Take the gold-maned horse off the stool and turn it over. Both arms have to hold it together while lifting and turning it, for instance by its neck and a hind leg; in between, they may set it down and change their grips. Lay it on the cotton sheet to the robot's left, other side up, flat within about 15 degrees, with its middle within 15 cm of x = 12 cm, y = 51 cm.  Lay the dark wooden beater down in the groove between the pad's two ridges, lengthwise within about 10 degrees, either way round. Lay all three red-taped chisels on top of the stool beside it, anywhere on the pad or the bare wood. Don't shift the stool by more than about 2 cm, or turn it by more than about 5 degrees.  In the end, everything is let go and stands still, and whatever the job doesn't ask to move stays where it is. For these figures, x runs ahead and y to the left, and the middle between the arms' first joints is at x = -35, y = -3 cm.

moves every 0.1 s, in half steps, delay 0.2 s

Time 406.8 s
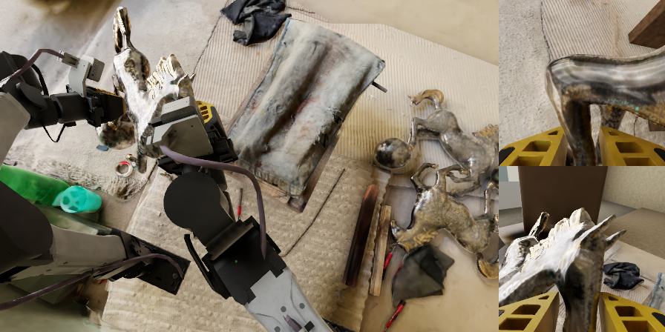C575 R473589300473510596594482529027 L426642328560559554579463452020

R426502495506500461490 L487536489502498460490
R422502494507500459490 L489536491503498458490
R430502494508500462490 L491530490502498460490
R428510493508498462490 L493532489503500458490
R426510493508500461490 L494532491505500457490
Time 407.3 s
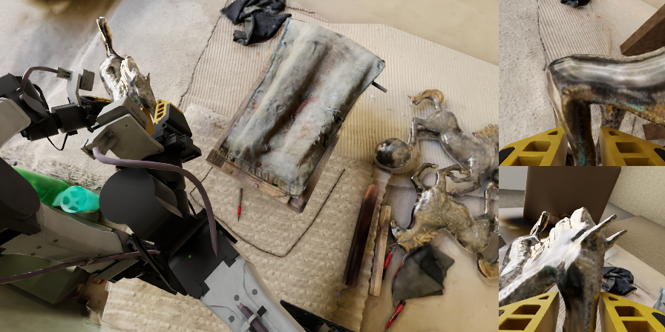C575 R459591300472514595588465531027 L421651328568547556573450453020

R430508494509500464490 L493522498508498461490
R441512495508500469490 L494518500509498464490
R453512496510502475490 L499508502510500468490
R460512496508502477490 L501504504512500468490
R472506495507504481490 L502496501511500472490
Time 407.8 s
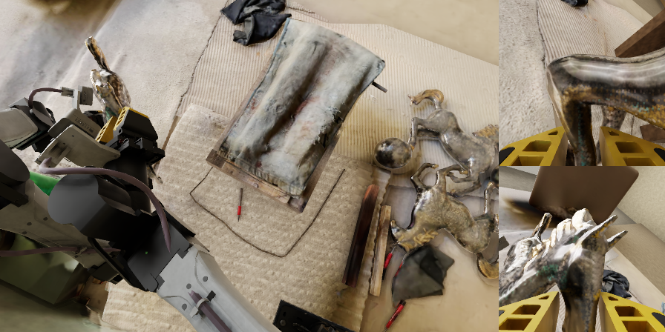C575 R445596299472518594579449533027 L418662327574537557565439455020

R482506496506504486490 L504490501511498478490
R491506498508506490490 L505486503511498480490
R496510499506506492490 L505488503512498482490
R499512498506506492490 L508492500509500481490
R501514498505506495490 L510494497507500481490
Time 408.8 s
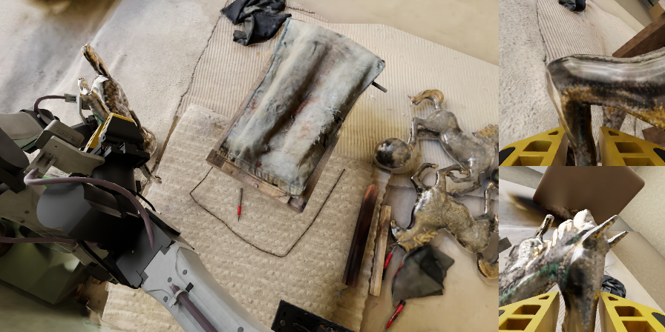C575 R440599298470516594574442534026 L417666328575531558562437453020

R511528501499510496490 L514508490502500485490
R513528501497510497490 L514508490502500485490
R513528501497510497490 L514510490500502485490
R513528501497512497490 L513510488500502485490
R513528501497512497490 L514510490500502485490
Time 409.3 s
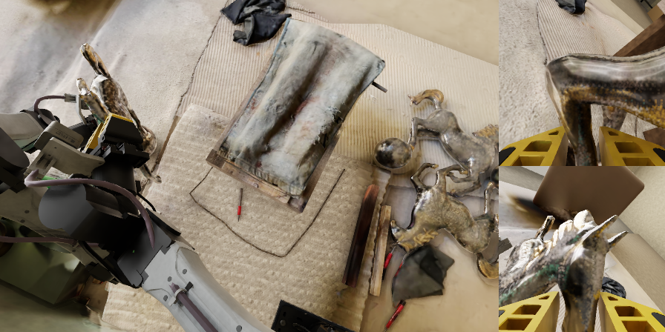C575 R440599298469515594574442534026 L417666328575530559562437453020

R513528501497512497490 L512510491503502487490
R506514500499506498490 L512510491503502487490
R500500500500500500490 L512510491502502485490
R500502500500500500538 L514510490502502485490
R502502501500502500538 L514510490501500487490
R504502501499504502528 L516508489501502487490
R507502504499506504500 L522508482503504489490
R508500506498506507500 L522506482506506490490
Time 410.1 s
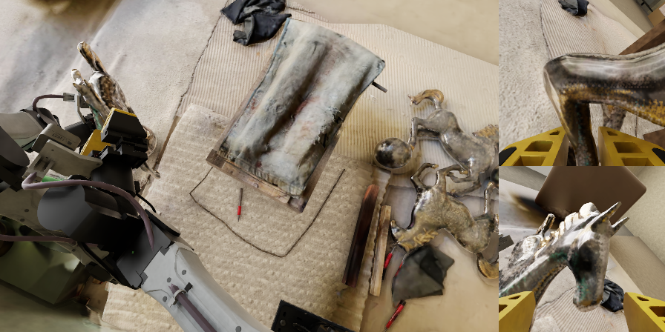C575 R438600297468516593571439535062 L415666330575529560561435455019

R510498506498506509500 L522506482506504492490
R508498506498506509500 L521506486505504495490
R511496489498504509500 L522508488501504496490
R517494472498504507500 L520508490
R529506447493502512500 L518508491
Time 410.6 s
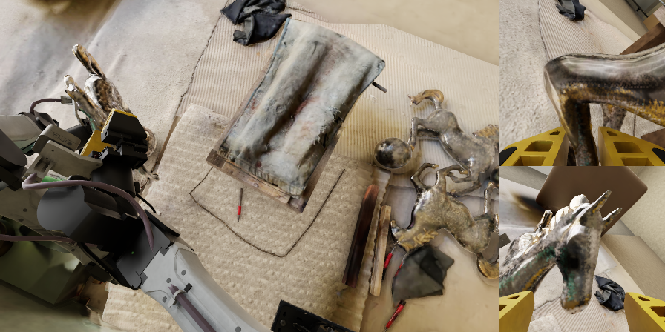C575 R439600297468516593573441535062 L415666328575526561560435453019

R537510430487500520500 L518508491
R548536431479496531500 L519508493
R550562439473492536500 L517508493
R548596448467482540500 L514508496
R543614451463474541500 L514508496
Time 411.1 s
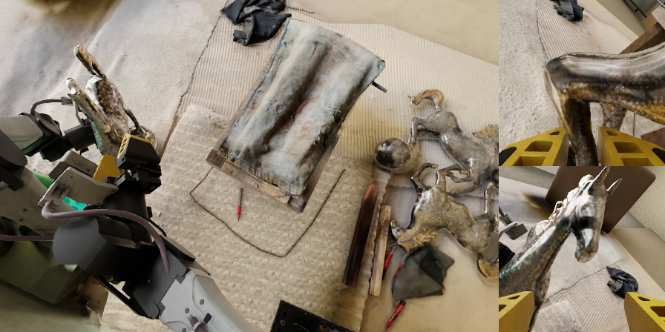C575 R446606285464521591577452541062 L416666328576525561560436452019

R541624454461468538500 L514508496
R539628454458464536500 L514508496
R531622452463464531500 L514508496
R521616449468466525500 L513508494495502497490
R504606462477474515500 L514508496495502497490
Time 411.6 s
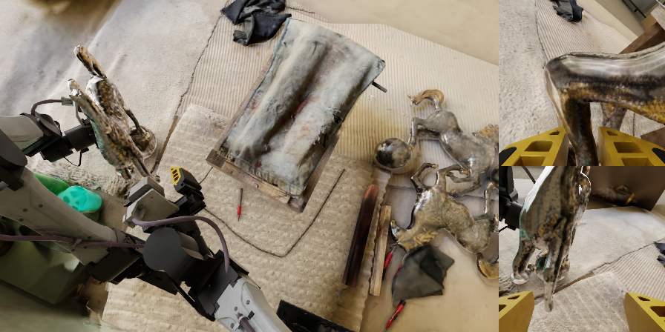C575 R456630277444528578577482561062 L416666328576524561560436452019

R496610476480484501500 L514508496
R487586497484490496500 L512508497
R483560515491496496500 L512508497
R488532516 L512508497
R490508517 L512508497
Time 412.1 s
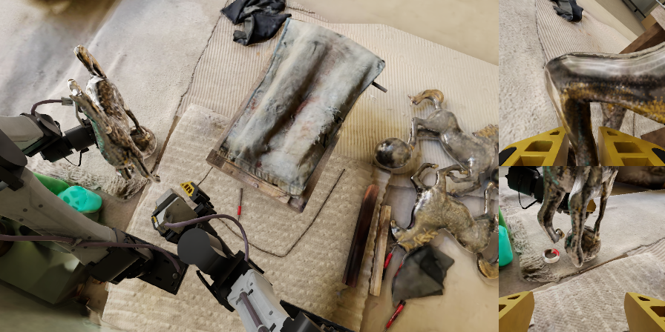C575 R455647273435533568571493570062 L416666328576524561560436452019

R495496514 L512506497
R495496514 L512508497
R497498513 L512508497
R497498513 L512508497
R499500511 L512508497
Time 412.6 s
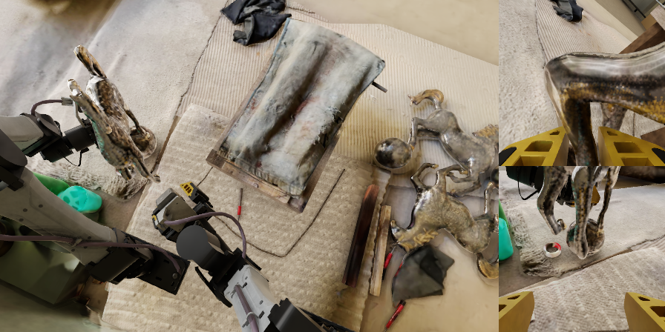C575 R454648274435533568570494571062 L416666328576524561560436452019

R500502506 L512508497
L512508497
L512508497
L512508497
L512508497
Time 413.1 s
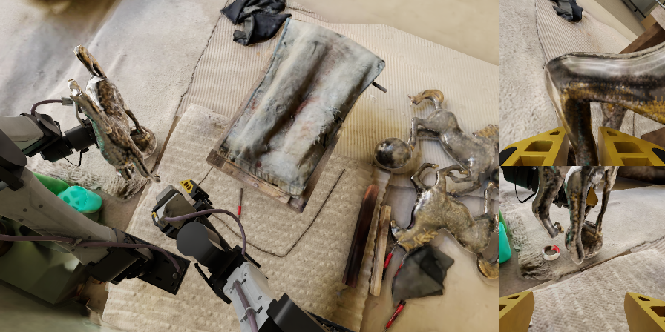C575 R454648275435532568571494570062 L416666328576524561560436452019

R490498509499500498500 L512506497
R480498518499498496500 L512508497
R472494526498496492500 L512508497
R470492527499494488500 L512508497
R467498530501494489500 L512508497
R465504530502494493500 L512508497
R473518524500496494500 L512508497
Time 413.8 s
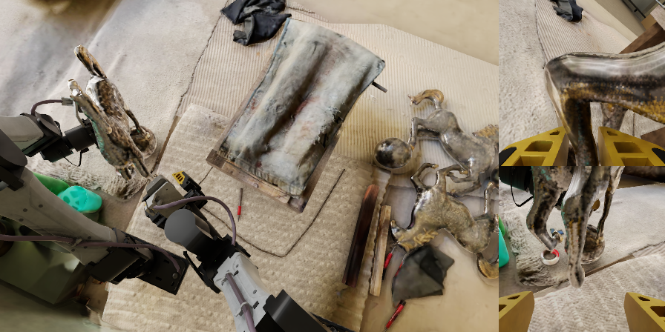C575 R448646281435535567570493572062 L416666328576524561559436452019

R482522517500496494500 L512508497
R490514509500498494500 L512508497
R497508503 L512508497
R500504500 L512508497
R499506498 L512508497
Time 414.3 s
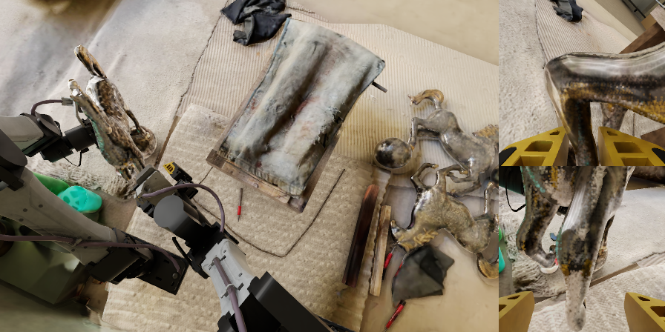C575 R444648285434536566569493572062 L416666328576524561559436452019

R499506498 L512508497
R499506498 L512508497
R501506498 L512508497
R499504498 L512508497
L512508499
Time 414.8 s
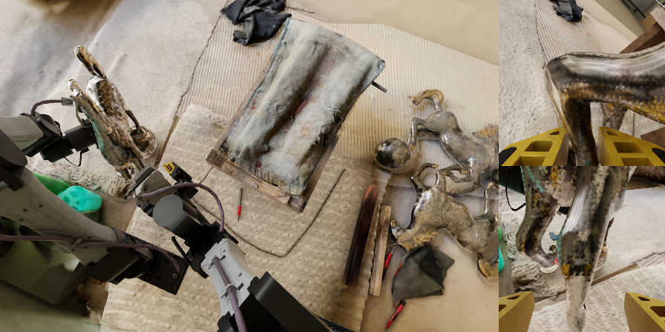C575 R444648285434536566568492573062 L416666328576524561559436452019

L512508497
R499500498500500500460 L512508497
R500498500500500500460 L512508497
R500500500500500500460 L512508499
R500500500500500500477 L512508499
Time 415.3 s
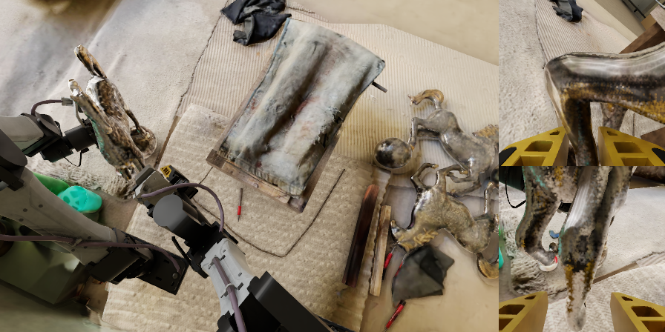C575 R444649285434537566568491573024 L416666328576524561559436452019

R500498500501500502489 L512508497
R500498500501500502489 L512508497
R500498500500500500489 L512508497
L512508497
L512508497
L512508497
L510508497
L512508497
L512508497
L512508497496502499490
L512508497
L506504498
L500500500500500500490
L501502498500500500533
L503502497500500500533
L500504500501502504523
L486502510509504518500
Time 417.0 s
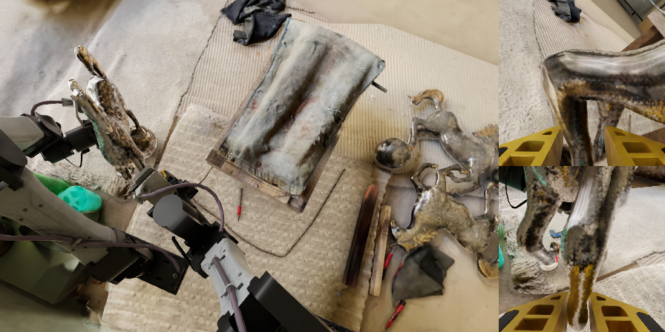C575 R444649285434537566568491573013 L418666326577521561554428456050

L483502513513504524500
L481504513516504527500
L477502508513504525500
L475498501508504523500
L463490493502502524500
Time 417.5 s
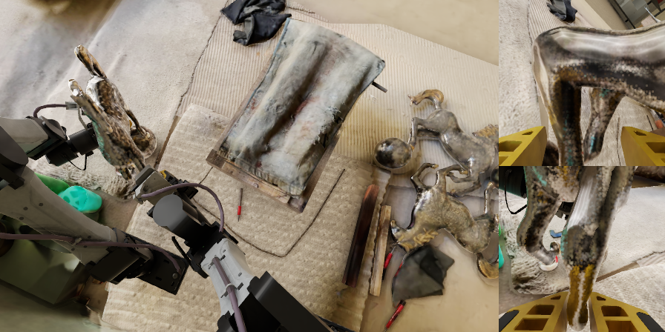C575 R444649285434537566568491573013 L418666326577521561554428456050

L457488485498502530500
L441484481491502542500
L435476480485502552500
L430464486481502559500
L430462486476502563500
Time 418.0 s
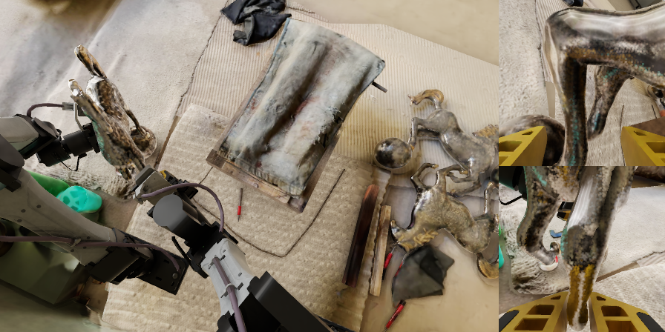C575 R444649285434537566568491573013 L414666322576534556560430462050

L429464484469498560500
L429464482465494561500
L428456486463492562500
L429448490463490562500
L429436497465488563500
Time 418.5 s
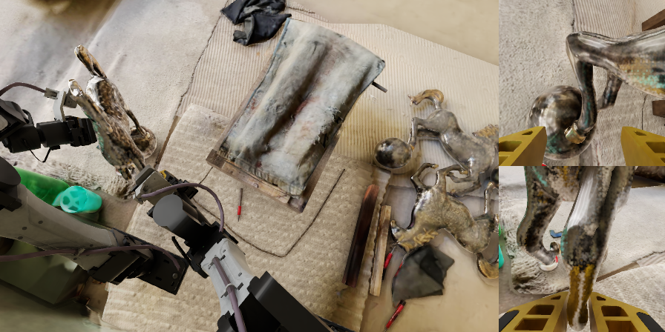C575 R444649285434537566568491573013 L404660319560566545580446473050

L432426500467486563500
L432406508472480564500
L434390516476474565500
L449374526481464561506
L461366531489456559506
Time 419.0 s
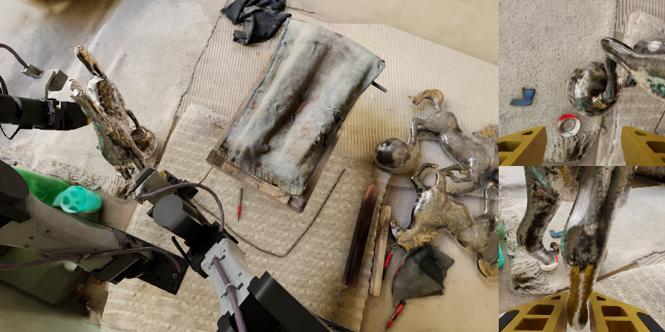C575 R444649285434537566568491573013 L395645322530591530595473489052

L480372534496448555500
L492378533502444551500
L508394531505442550500
L516404529508442552500
L523418523509444556500
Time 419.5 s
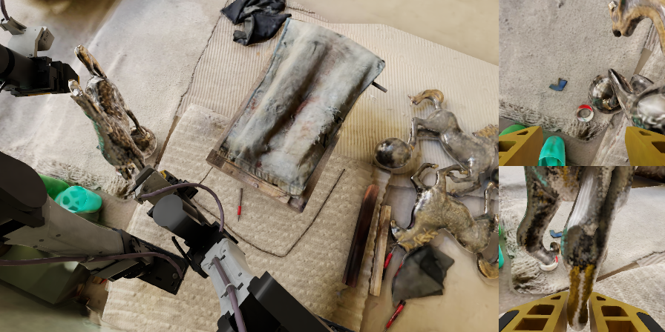C575 R444649285434537566568491573013 L398628330500596527600497509056

L524426518512444561500
L520436513515448564500
L517442510518450568500
L512452505519452569500
L510464506517454570500
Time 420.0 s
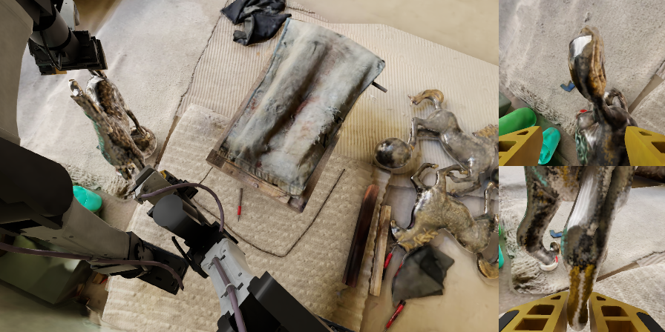C575 R444649285434537566568491573013 L412622336466591525592526530056

L504480507515458571500
L501492512517462570500
L491496513519468563500
L485496514522474556500
L468494513520480542500
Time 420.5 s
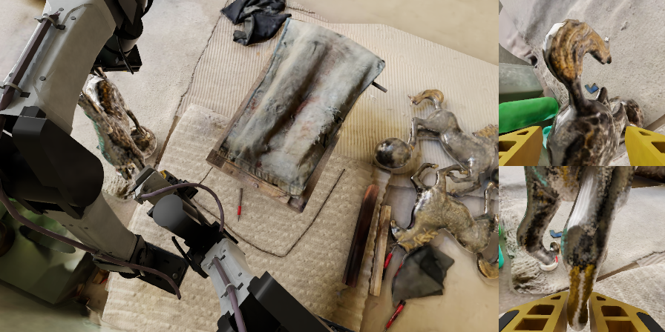C575 R444649285434537566568491573013 L420624337433573517571555544056

L459496511517488531500
L462492504510492522500
L471486500505496519500
L473480499505496517500
L475482499504496515500
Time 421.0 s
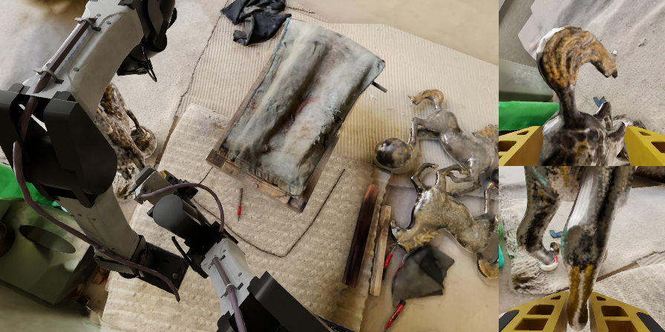C575 R444649285434537566568491573013 L419627338424563517561560552056

L475482499504496515500
L477484498504496515500
L479484499506496513500
L484486500505496509500
L488490501504498505500
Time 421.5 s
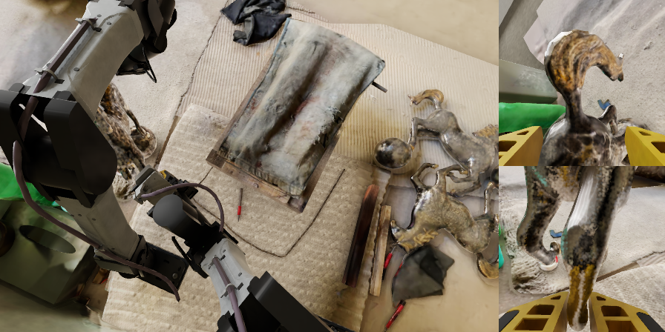C575 R444649285434537566568491573013 L417626338421560517558562552056

L494494500
L498496501
hold
L502496499
L502496499
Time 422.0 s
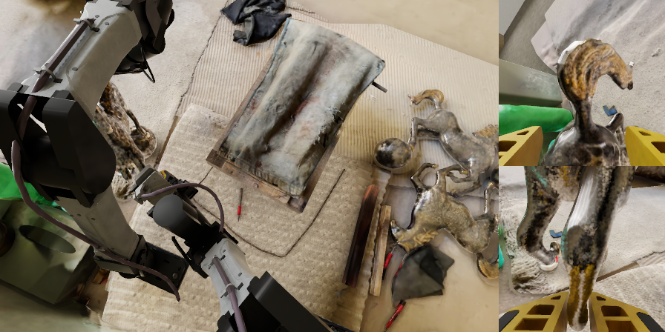C575 R444649285434537566568491573013 L415625338420557516556563554056

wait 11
L487508497500498500500
L472520497501496502500
L458534497499494502500
L449542495493496504500
L457536495492498502500
L465530495490502503500
L481518497492502502500
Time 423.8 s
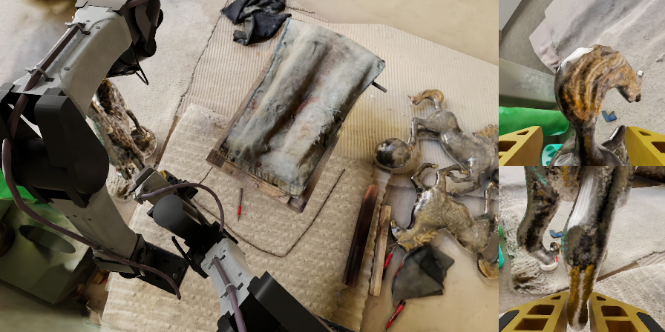C575 R444649285434537566568491573013 L408630339419557515554561558056

L491510496492502502500
L497508497
L497508497
L497508497
L497508497
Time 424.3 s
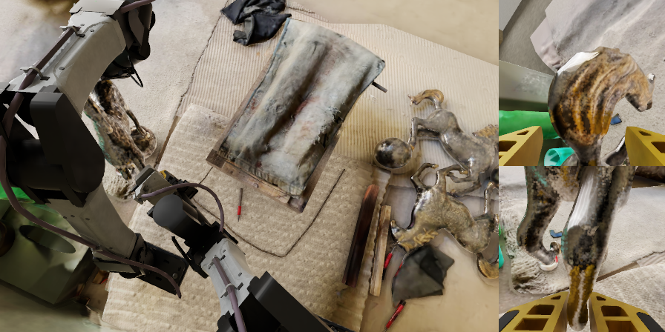C575 R444649285434537566568491573013 L406631339419557514554563556056

L499508496
L498506499
L498504499
hold
hold
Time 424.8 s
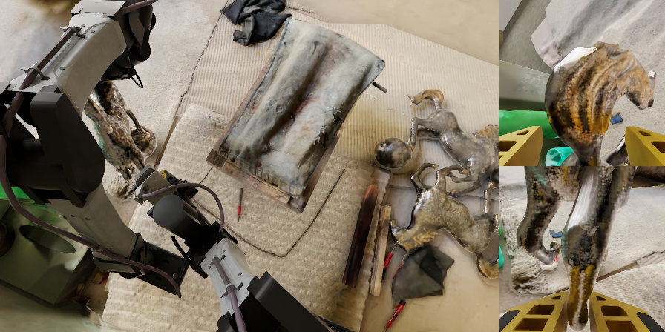C575 R444649285434537566568491573013 L406632338419557514554564555056

L500500500501500502460
L500500500501500502460
L500500500501500502466
L499500498498500501475
L499500498498500501475
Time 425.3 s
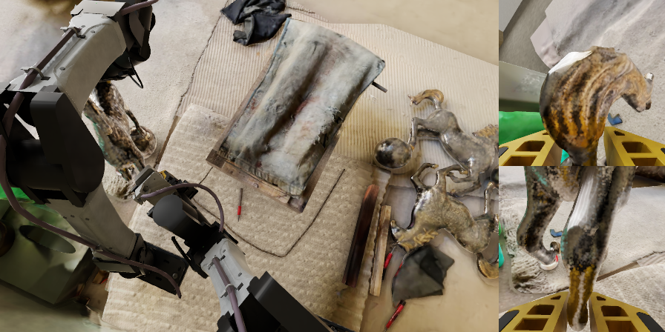C575 R444649284434538565567491573013 L406632339419557514554563555027

L499500498498500501475
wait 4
R498486507503500497490 L497484503503500497490
R497472511507500494490 L494470508507500494490
R493464527515502486490 L484456519515502486490
R488456541524504481490 L479444531523502477490
R488456555532506475490 L478438539529506471490
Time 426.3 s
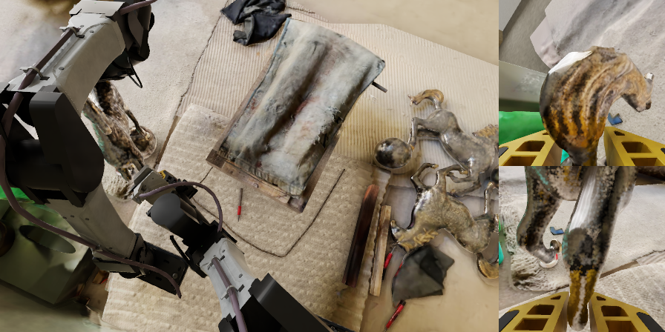C575 R443648285435541564566488574013 L404632339420559513555562556027

R489456567540508471490 L483432550537510467490
R491460575543510468490 L484432556542512466490
R492462577544510465490 L487434558544512463490
R494462576544510465490 L487438558542510464490
R494462576544508465490 L487440559542510466490
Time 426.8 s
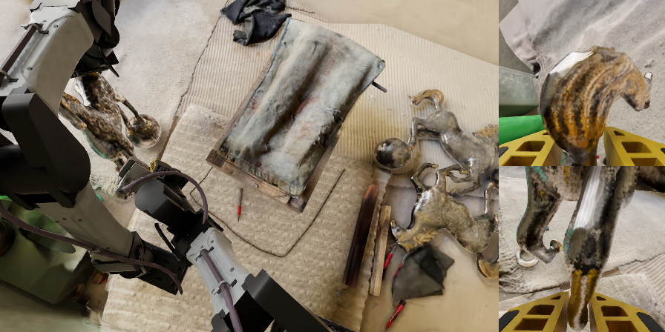C575 R440648292443544570561466571013 L398633344435573521566541563026

R496464576542508464490 L490446563542510466490
R496466576542508464490 L488452563541510466490
R496466576539506462490 L491460565540510464490
R498472575539506460490 L492474569538510465490
R502476574537506459490 L497490571535512461490
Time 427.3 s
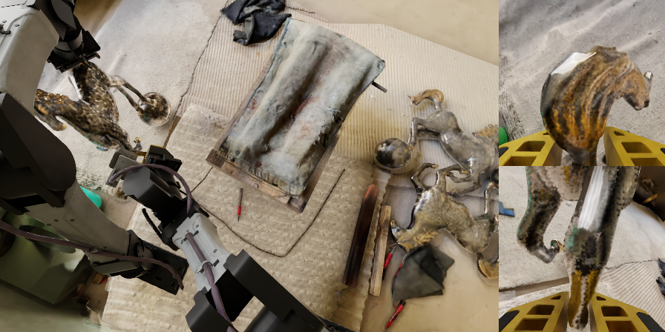C575 R437650303455543578549438562012 L392635352455582537572509569026

R503480574536506457490 L502498574535512460490
R503480574536506457490 L504504576535510460490
R504478576537504455490 L506502577536510457490
R505476573537504455490 L509504578536510457490
R505476573537504453490 L511504580537508455490
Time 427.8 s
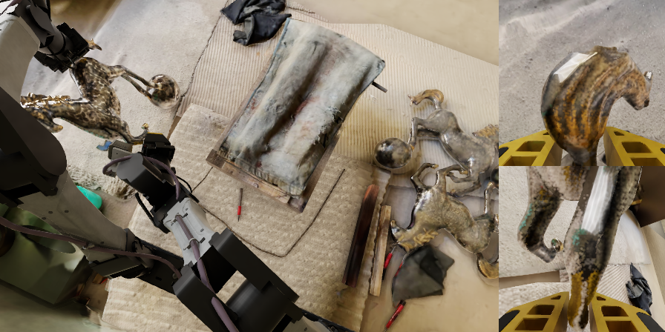C575 R436655312464542583533422554012 L388645360474585546571485569026

R507478573536504451490 L513510579537508455490
R505478571536502451490 L516512581537508453490
R507476571536502451490 L518514580535506453490
R508476568536502451490 L520514582535506453490
R508466554531502462490 L525490570530506465490
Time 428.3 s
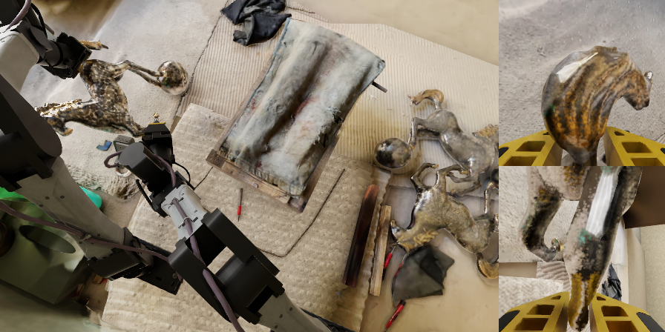C575 R435663322473541587510411544012 L384660367494583556562459567026

R505468550529502463490 L527492567530506465490
R504472553529500461490 L523498570532504464490
R503472549528500465490 L522494566528506467490
R502478545527500464490 L526504564527506464490
R502484547527500464490 L527506567527504464490
